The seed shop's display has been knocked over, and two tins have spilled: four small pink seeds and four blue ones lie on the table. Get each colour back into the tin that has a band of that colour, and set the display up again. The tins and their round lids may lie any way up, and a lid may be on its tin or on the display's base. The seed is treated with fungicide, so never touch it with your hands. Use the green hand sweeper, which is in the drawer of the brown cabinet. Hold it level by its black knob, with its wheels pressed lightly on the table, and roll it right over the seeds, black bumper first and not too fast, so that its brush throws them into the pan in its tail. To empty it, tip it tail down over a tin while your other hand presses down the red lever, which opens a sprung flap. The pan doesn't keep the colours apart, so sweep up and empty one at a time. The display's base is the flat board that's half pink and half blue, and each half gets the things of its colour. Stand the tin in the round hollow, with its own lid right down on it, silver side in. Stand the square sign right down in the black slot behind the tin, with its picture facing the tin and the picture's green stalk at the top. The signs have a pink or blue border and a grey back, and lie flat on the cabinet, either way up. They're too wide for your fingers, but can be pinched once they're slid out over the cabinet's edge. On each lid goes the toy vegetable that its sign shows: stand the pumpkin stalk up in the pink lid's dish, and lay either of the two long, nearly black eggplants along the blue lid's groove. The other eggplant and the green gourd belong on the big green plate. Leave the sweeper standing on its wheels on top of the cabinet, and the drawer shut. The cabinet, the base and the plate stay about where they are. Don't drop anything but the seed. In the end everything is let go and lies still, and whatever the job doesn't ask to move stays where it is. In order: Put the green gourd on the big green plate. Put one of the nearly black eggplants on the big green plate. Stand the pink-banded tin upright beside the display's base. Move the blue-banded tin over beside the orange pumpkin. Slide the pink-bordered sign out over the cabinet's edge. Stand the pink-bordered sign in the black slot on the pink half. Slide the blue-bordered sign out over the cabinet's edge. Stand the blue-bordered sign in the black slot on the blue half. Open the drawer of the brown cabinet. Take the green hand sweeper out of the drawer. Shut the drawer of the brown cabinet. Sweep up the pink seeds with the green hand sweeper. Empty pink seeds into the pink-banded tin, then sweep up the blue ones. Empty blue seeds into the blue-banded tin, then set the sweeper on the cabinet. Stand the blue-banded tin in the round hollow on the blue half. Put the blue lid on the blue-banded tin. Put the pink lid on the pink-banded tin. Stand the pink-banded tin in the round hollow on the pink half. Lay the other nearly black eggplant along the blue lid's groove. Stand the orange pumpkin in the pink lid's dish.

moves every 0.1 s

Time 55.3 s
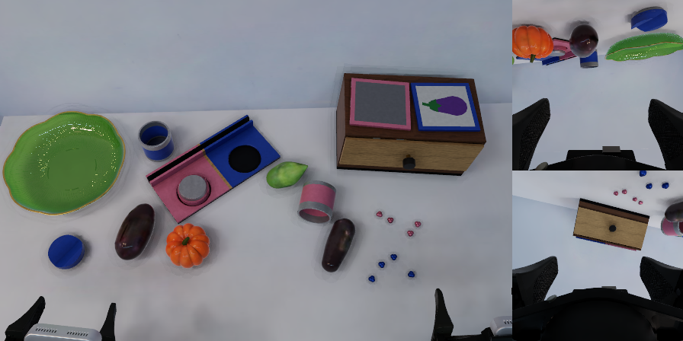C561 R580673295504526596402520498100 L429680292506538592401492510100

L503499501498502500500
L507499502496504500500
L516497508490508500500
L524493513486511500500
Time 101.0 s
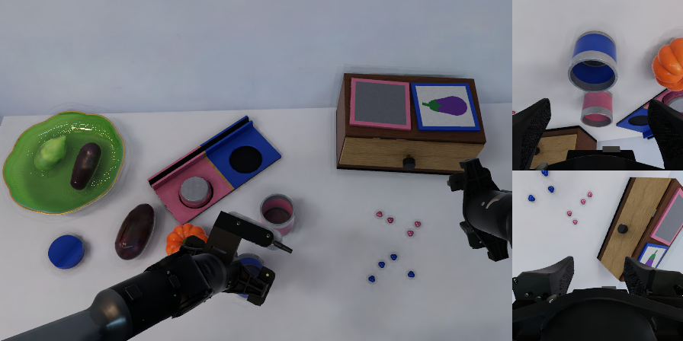C561 R577667328502584554473448581055 L487687308526589538410509542098

R482500574496509510466 L435478492491468488500
R482501573496509510476 L424484489491464489500
R482503572497510510470 L420488486493463489500
R482504571498510510480 L419490485495462489500
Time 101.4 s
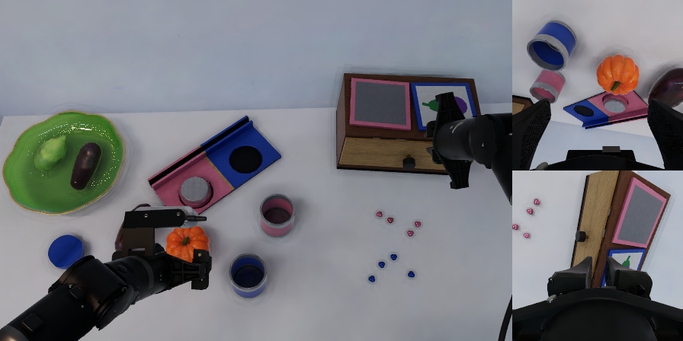C561 R570667355499585553486447584011 L463679306523587545403524502098

R481505570500511510484 L420490484498461490500
R482506570502511510493 L421490483501459490500
R482509567504511510500 L426491482504460492500
R484511565505510509500 L430492482506461493500
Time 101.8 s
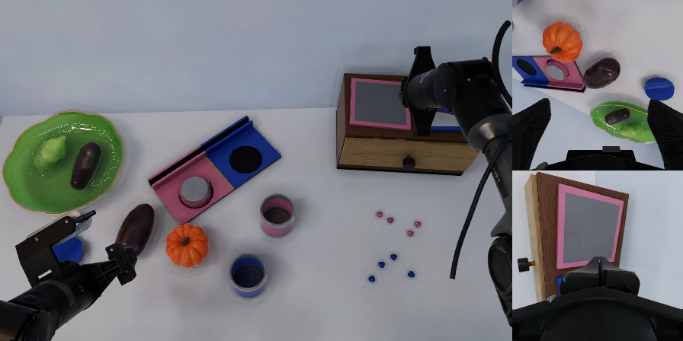C561 R563670381497582558502442582000 L437673301508582557415536461098

R487513555504508508500 L443494484506467495500
R489513546503507506500 L454496485506472497500
R493515533501504504500 L470499488504481498500
R496517526 L479501491503487499500
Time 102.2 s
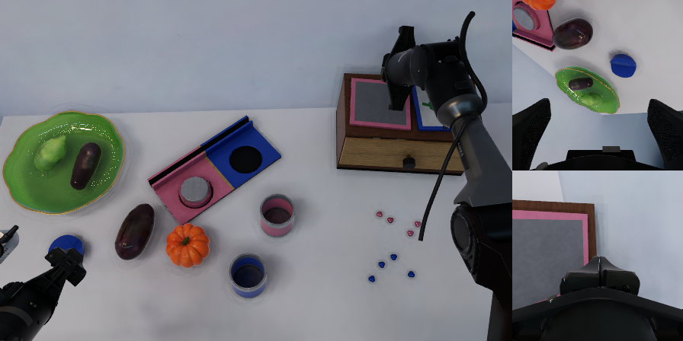C561 R559675398496578562512438578000 L422669297492575566432544441098

R498514517 L489504494500493500500
R498511510 L495505496499497500500
R499506503 L498505498
R500502499 L500505498
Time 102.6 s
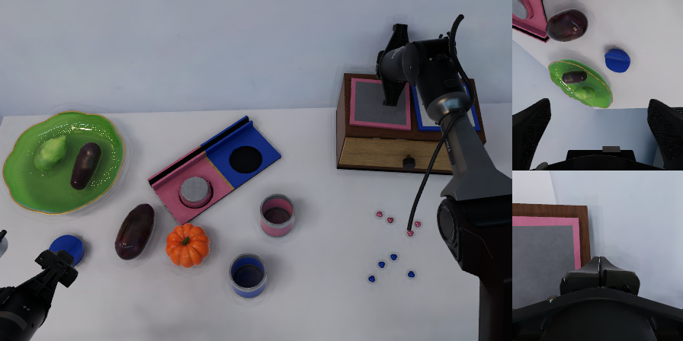C561 R558678402495578562512439578000 L420669296489574566435545439098

R500500496 L500505498
R499500496 L500505498
R499500496 L500504499
R500500496 L500503499
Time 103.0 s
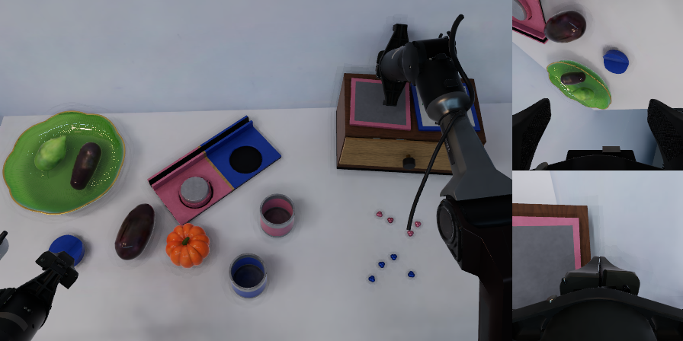C561 R558679402496579562512439578000 L420670296489575566435544438098

R500500496
R500499498
hold
hold
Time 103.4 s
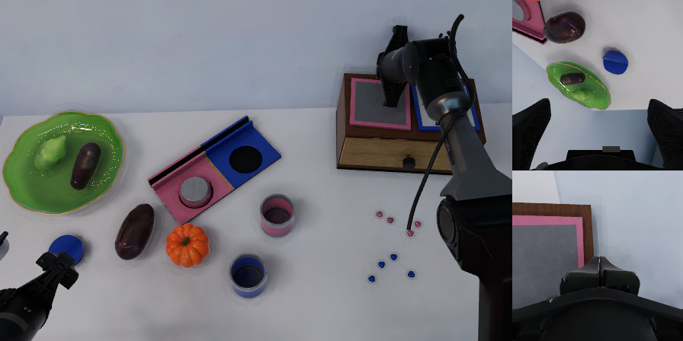C561 R558679401496580560512440579000 L420670296489575565435544438098

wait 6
R499502500
R500506499499500500500
R500510499
R501514499
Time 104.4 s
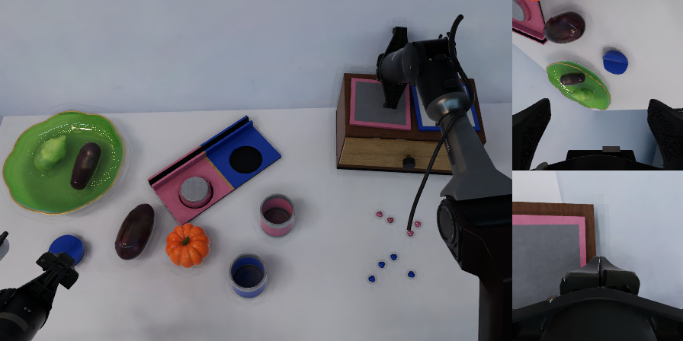C561 R559680401496580559512441580000 L420670296489575565435544438098

R501517499498500499500
R500516500
R500514500
R501517500499500500500
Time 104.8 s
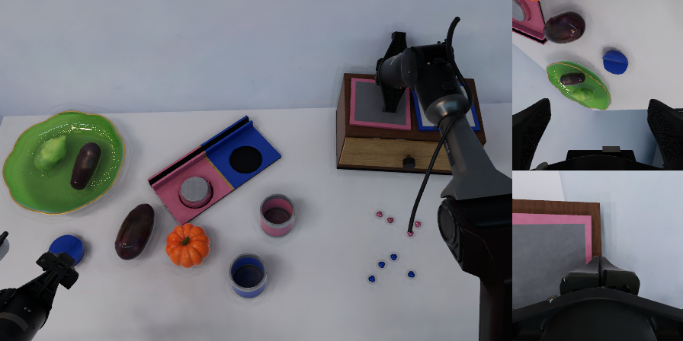C561 R559682401496580560512441580000 L420670296489575565435544438098

R501516500
R501516499
R501516498497500499500
R501516499
R500516495
R500515491
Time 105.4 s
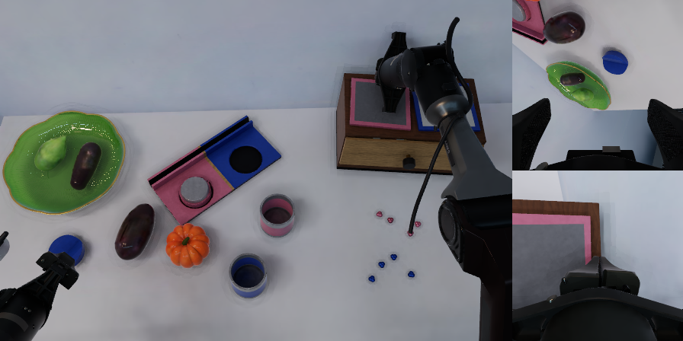C561 R559682401496579561512440579000 L420670296489575565435544438098

R499515487
R498515483496500499500
R497515481496500499500
R497515480496500499500
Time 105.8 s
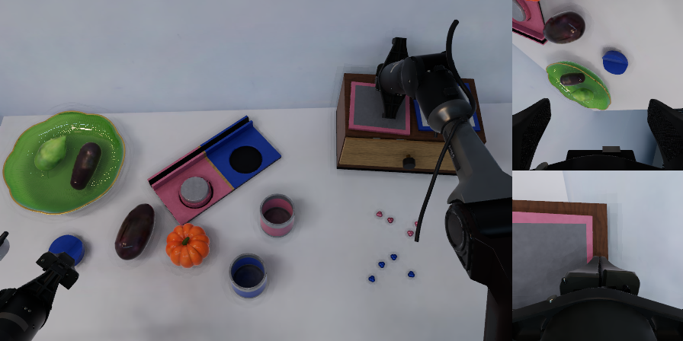C561 R558682397496579561512439579000 L420670296489575565435544438098

R497515480496500499500
R497515479495500499500
R497515479495500499500
R497515479495500499500
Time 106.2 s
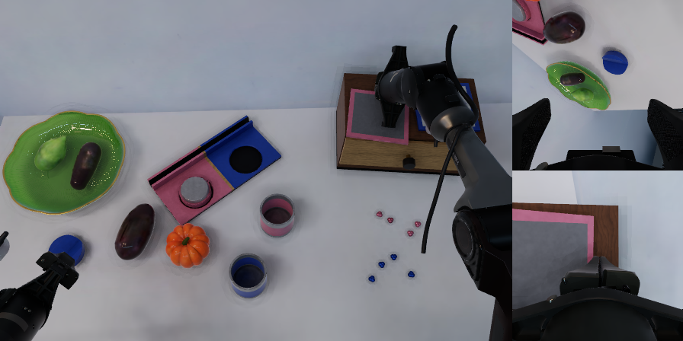C561 R557682392496579561513440579000 L420670296489575565435544438098

R497515479496500499500
R497515479495500499500
R497515480495500499500
R498515481495500499500
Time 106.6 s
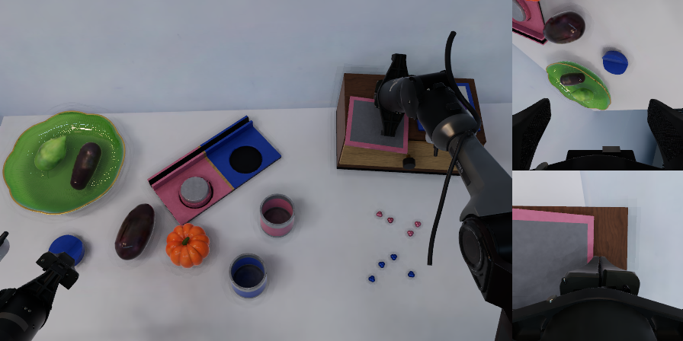C561 R557682387496579561513440579000 L420670296489575565435544438098

R499515486496499499500
R499515489496499499500
R500515492496499499500
R500515492495499498500
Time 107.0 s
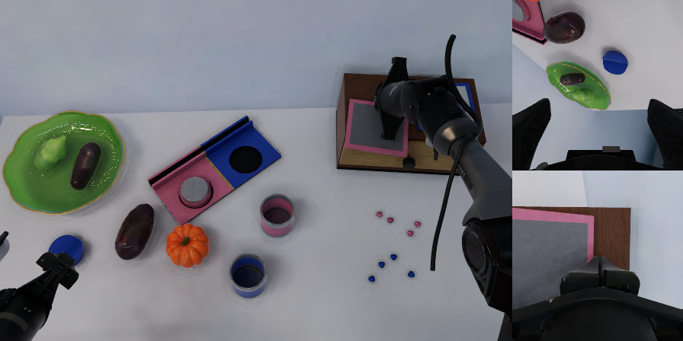C561 R556682386496579562513439578000 L420670296489575565435544438098

R500515492495499498500
R499515492495499499500
R500514493495500499500
R500512494496500499500
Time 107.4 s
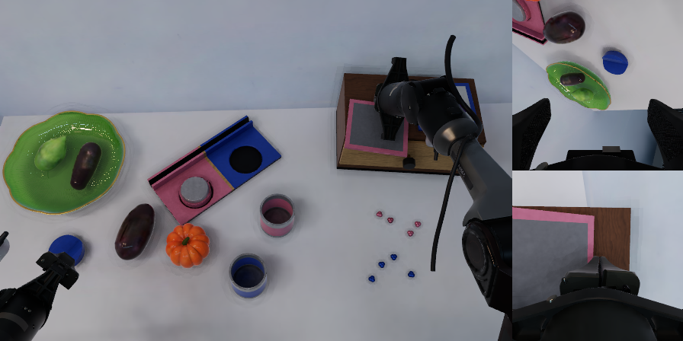C561 R556682386496578562512439578000 L420670296489575565435544438098

R500512494496500499500
R500512494496500499500
R500511495496500500500
R500511495496500500500
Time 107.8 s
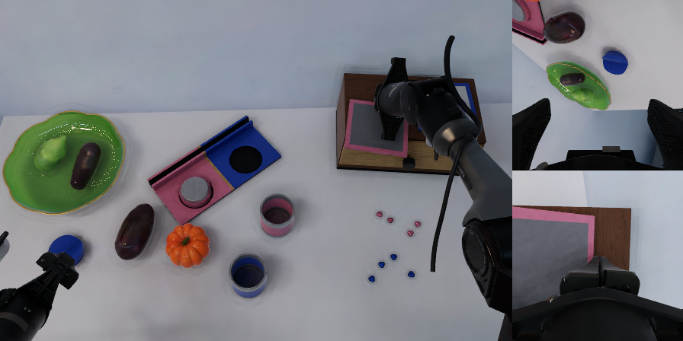C561 R556682386496578562512439578000 L420670296489575565435544438099

R500510495496500500500
R500510495496500500500
R500510495496500500500
R500510495496500500500
R500510495496500500500
R500510495496500500500
R500510495496500500500
R500510495496500500500
R500510495496500500500
R500510495496500500500
R501509499496500500500 L507500504500503498500
R502509503496501500500 L513500508500505496500
R503507507496501500500 L530500517500510492500
R504505511497501500500 L545499525501513488500
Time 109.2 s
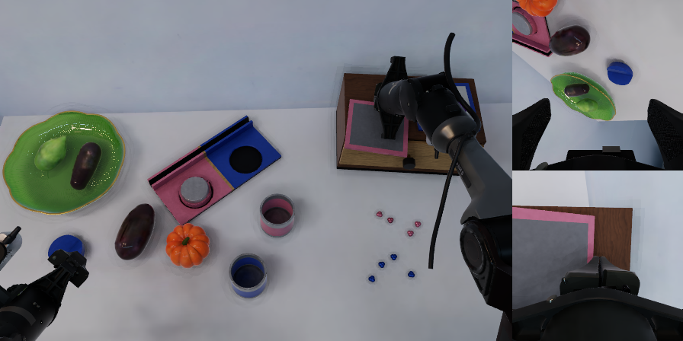C561 R556682386497580560511441580000 L426673298497578563433545441098

R505502514 L561496533502515485490
R505498516 L569495537503515483490
R504494515 L574494537504513483484
R505488514 L575493537504511483488
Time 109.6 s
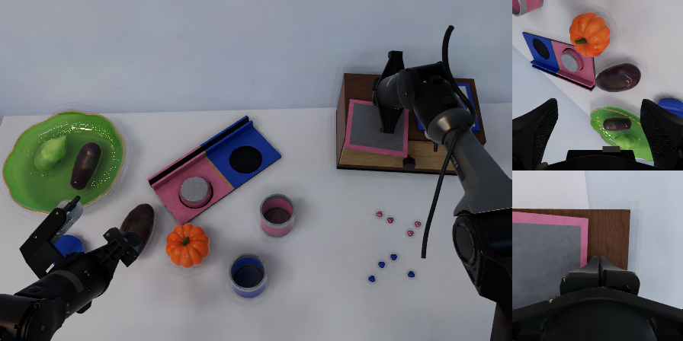C561 R556682388497582557511444582000 L448674308521577560430555454081

R506477512 L576493536505508482484
R506465511504501501500 L577493535505506482488
R506461511505501501500 L577494533505504482484
R506458511507500501500 L577492532506502481489
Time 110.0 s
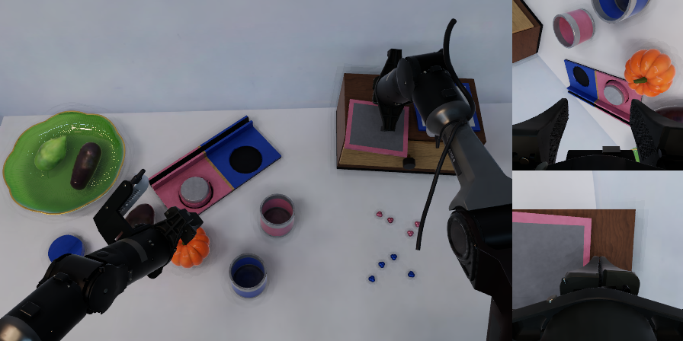C561 R556681387497587550511451586000 L473676319539571559436567461060

R506459514510500501500 L577492531506499480484
R506464515511501501500 L577492531506497480488
R506468515511501501500 L577492530506495479484
R506468515511501502500 L577493529506493478488
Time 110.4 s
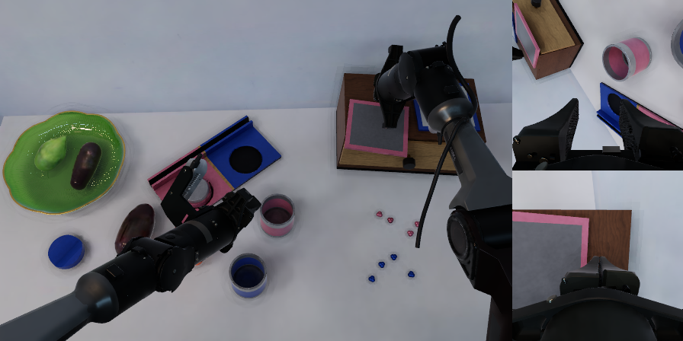C561 R556680387497587549510451587000 L498678329550560562451579464038

R506468515511501502500 L576493528506491476490
R506468516511501501500 L576493528506490475495
R507472507509500500500 L575493528508489473500
R506478497506498499500 L574493529510489473500
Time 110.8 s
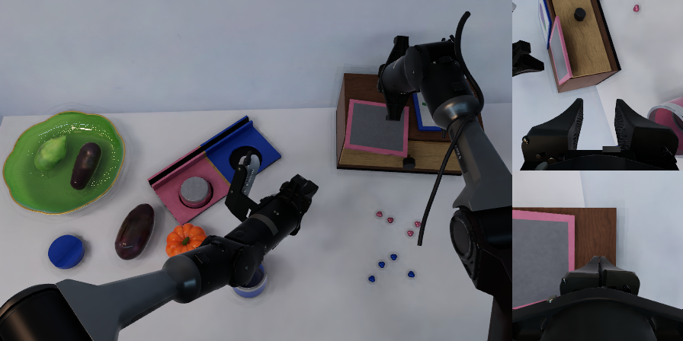C561 R557675389497584554511447584000 L524680339556543571474590466031

R509483476501496497500 L568495530516489475500
R511486459497494495500 L563496531522490477500
R514488444496491494500 L547494527525491482500
R516488435496490493500 L533491522526493486500
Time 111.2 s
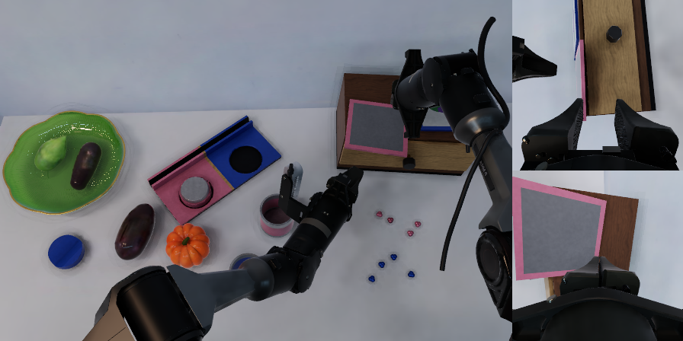C561 R562671374498587549502451587000 L544685349555515582495599485031

R518490431498489493500 L519487515520495490500
R518492430499489493500 L511484510516496493500
R517494430501489493500 L507483505510498496500
R517495430503490493500 L504483502507499497500
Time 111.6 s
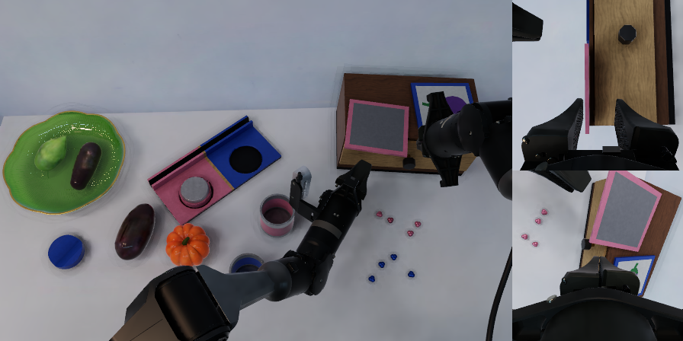C561 R569669349499589545487455588000 L547685353552502585500600498031

R517495430505490493500 L503484500505500497500
R517496430506491493500 L503485499504500497500
R517498431508491492500 L503486499503500498500
R517499431510492491500 L503487499503500498500
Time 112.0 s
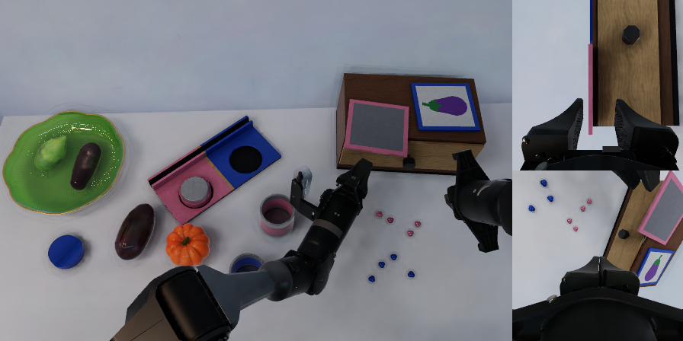C561 R576668324501587550474452584000 L547684353552500586501600500031

R516500434511493489500 L502488499503500498500
R516501438512494488500 L501491499
R514501448512495488500 L500493500
R513502457511496489500 L500495500
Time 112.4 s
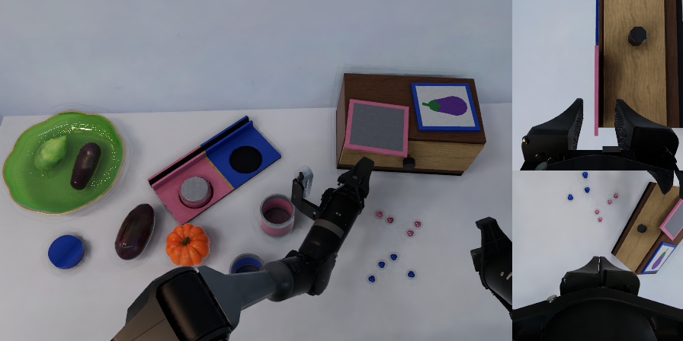C561 R582669303507580560464446576000 L548683353552498586502600502031

R509501472509497491500 L500496500
R507501482506498493500 L500496500
R504500491504499496500 L500497500
R503501496
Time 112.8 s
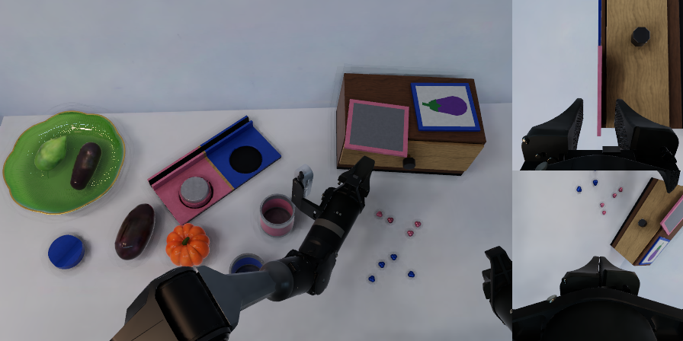C561 R584669297510574566459442571000 L548682353552497586502600502031

hold
hold
hold
hold
hold
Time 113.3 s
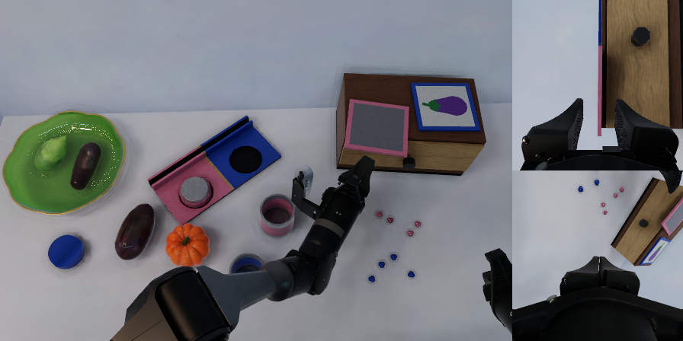C561 R584669296510574566459442571000 L548682353552497586502600502031

hold
R501498501
R500498501
hold
hold
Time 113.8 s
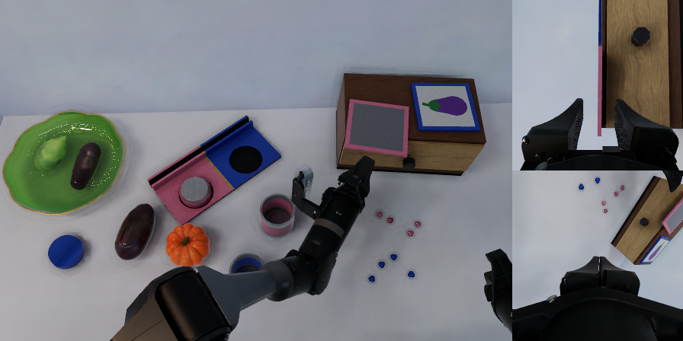C561 R584669296511574567458443570000 L548682353552497586502600502031

hold
hold
hold
hold
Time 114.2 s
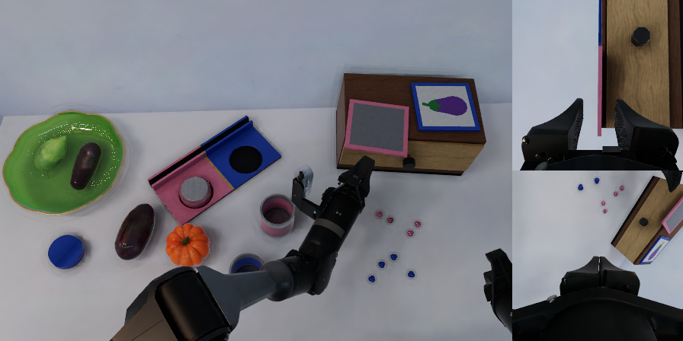C561 R584669296511574567459442570000 L548682353552497586502600502031

L502500507
L505500513
L509501519499499501500
L510509524498499502500
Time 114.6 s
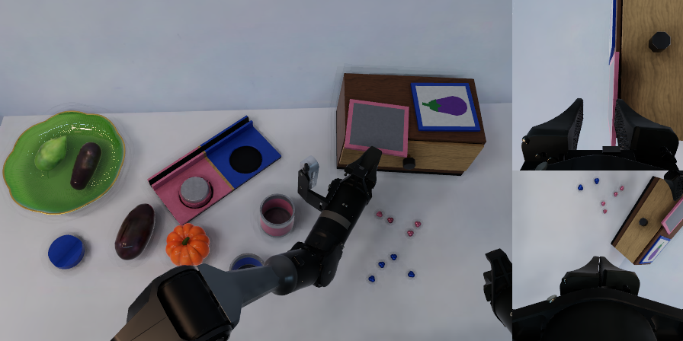C561 R584669296511574567459442570000 L551677357552493585505600505031

L510514526497499503500
L510515526497499503500
L508515521496499503500
L505515517496499502500
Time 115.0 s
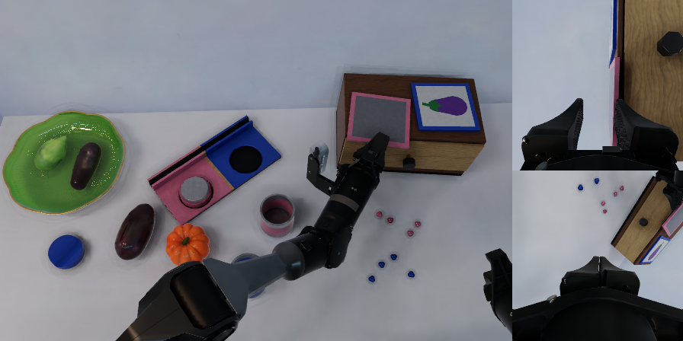C561 R584669296511574567459442570000 L555677364552494585504600505031

L502514511497499502500
L499515507497499502500
L498514505497500502483
L497514504497500502483
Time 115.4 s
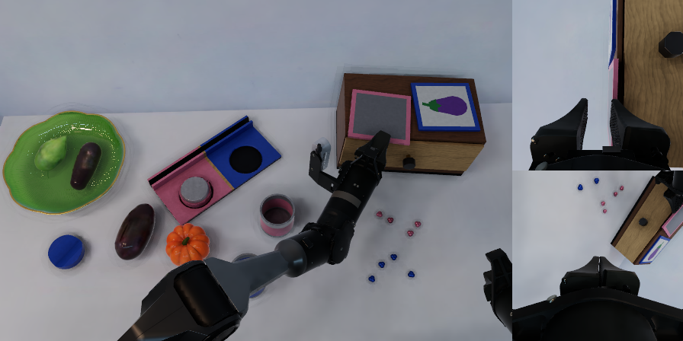C561 R584669296511573567459442570000 L556678365551494586504600505019

L497513504497500502478
L498513504497500502485
L499511503497500501500
L499508501
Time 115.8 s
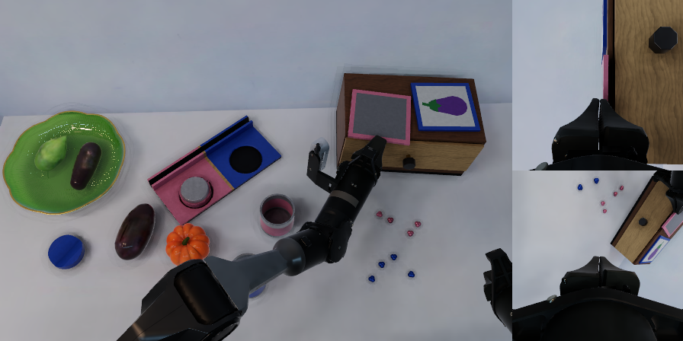C561 R584669297511573567459442570000 L555680366551496586502600503000

L500504500
L500502500
L500502500
L500502500
L500502500
L500502500
hold
L500502500
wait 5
R498499506498500502500 L495500498497500502500
R497498513497501504500 L490499497495501504500
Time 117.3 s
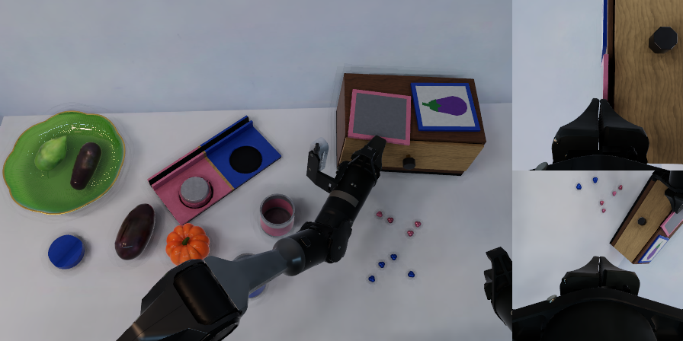C561 R584668297511573567459442570000 L554680365552498586502600501000

R492498530493502508500 L474496491488503508500
R488498544489504512500 L460493487482504511500
R485497559488506514500 L444483481480504512500
R483497568488508514500 L436475476481505512500
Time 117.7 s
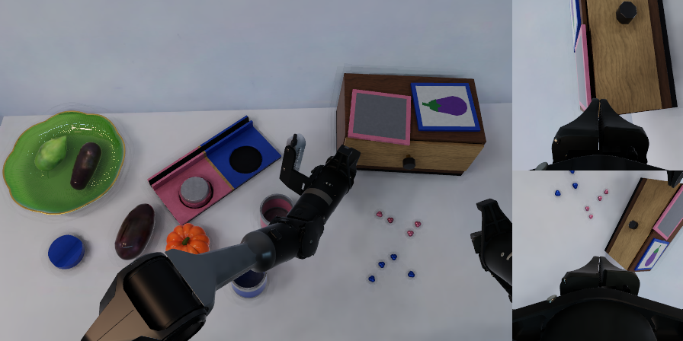C561 R580665313505581559468446578000 L540682359553525581488597477000

R482500571489509513500 L432477472484506513500
R481502570489510512500 L431482469486506514500
R481505568490511512500 L432487468489506514500
R481505567491511511500 L432488467490506514500
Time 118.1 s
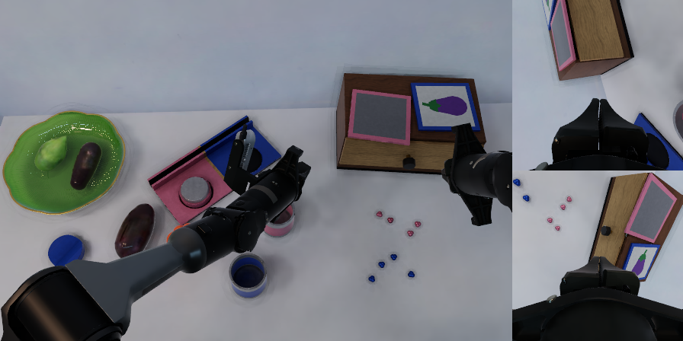C561 R573664339500586551483450585000 L517679348552549570473587459000

R482508567493512510500 L432488467492506514500
R482509567494512509500 L431489467493505514500
R482512567496512509500 L431490466494503513500
R483514567497512509500 L431491466495502513500
